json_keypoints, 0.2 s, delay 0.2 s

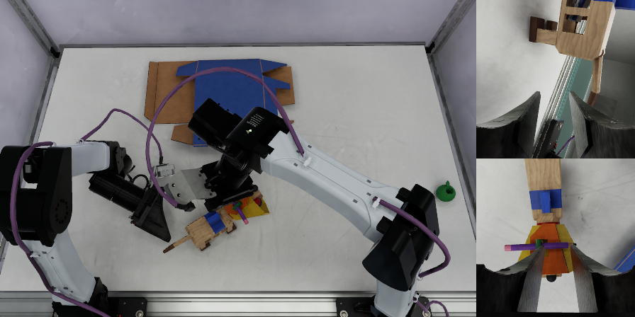R 221 32 165, -18 39 -90, 86 50 5, 31. L 168 172 48, -36 -82 -44, -29 -36 89, 34. Camera -25 -3 869, 42 1 -91, 0 -100 -1
{"right": {"points": [242.9, -14.8, 273.0, 199.2, 19.6, 163.7, 243.1, 45.2, 166.1]}, "left": {"points": [210.8, 270.5, 101.6, 160.3, 162.3, 72.3, 175.6, 181.4, 24.5]}}

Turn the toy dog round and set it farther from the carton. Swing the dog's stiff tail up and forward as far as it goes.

{"right": {"points": [231.7, -10.0, 263.8, 181.1, 23.9, 157.3, 225.1, 50.8, 157.4]}, "left": {"points": [209.6, 269.1, 104.5, 159.2, 160.1, 77.6, 172.8, 179.3, 29.0]}}
